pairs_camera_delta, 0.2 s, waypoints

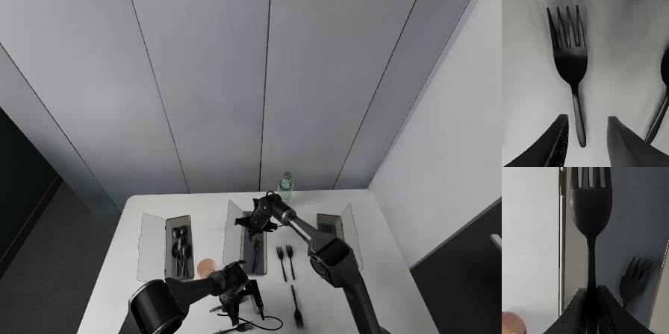R -1 260 967, -30 63 72, 96 18 23, 7. L -81 470 834, -17 71 68, 32 69 -65, 26. Camera 976, 1 -68 -73

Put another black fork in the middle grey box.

R: rotation rx=-0.1 ry=+0.0 rz=+0.0 grip=-7 | L: position x=-1 y=+4 z=+7 rotation rx=+0.0 ry=-0.3 rz=-0.2 grip=+1
